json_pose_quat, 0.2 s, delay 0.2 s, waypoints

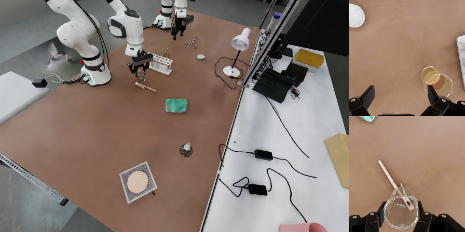R 320 -461 127, 0 -1 -100, -51 -86 0, 55. L 365 26 178, 0 0 -100, -23 -97 0, 89. Camera 828 -1091 760, -20 55 -81, 90 44 7
{"right": {"position": [0.320, -0.461, 0.127], "rotation": [0.002, 0.964, -0.267, 0.000], "gripper": 0.055}, "left": {"position": [0.365, 0.026, 0.178], "rotation": [0.001, -0.993, 0.116, 0.001], "gripper": 0.089}}

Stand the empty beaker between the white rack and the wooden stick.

{"right": {"position": [0.320, -0.399, 0.112], "rotation": [0.000, 0.964, -0.267, -0.001], "gripper": 0.014}, "left": {"position": [0.365, 0.025, 0.178], "rotation": [0.000, -0.994, 0.114, -0.003]}}
